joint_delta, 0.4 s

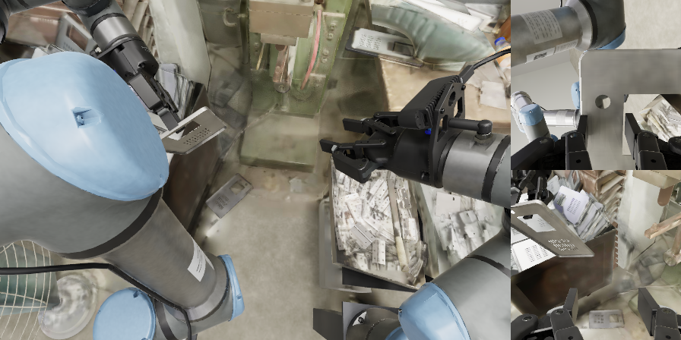R joints -54 -46 -143 -25 105 -5, 328 -88 356, 49 68 -54, 77 -63 -9, 56. L joints -63 -104 -86 -147 77 -83, 348 207 324, -70 -61 -38, 44 7 -90, 35. Camera 72 -2 761, 41 10 -91, 11 -99 -6

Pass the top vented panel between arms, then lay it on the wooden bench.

R519396455704591439501 L501438460366350518465
